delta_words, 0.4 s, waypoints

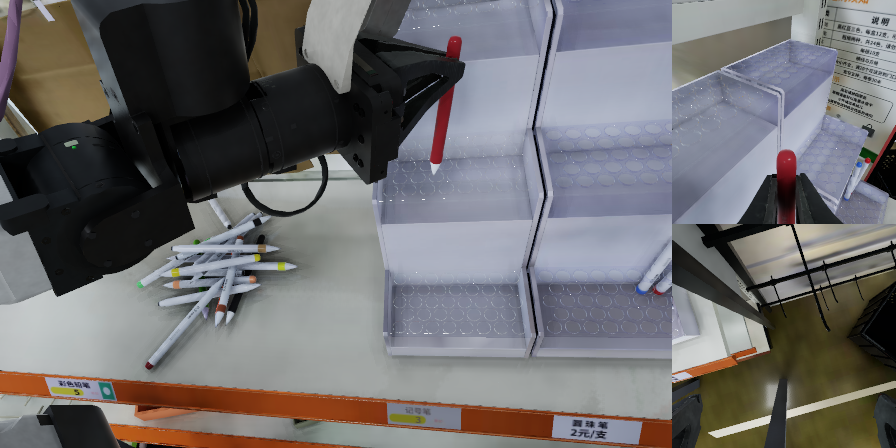R 415 248 66, 16 89 42, 92 2 -39, 90. L 32 242 294, 86 20 47, 49 -4 -87, 9. Camera 550, -14 81 57, 98 18 0

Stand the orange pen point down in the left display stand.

R right 0 L right 38 up 6 near 1 tipaway 7 cw 1 tipright 7 close 9
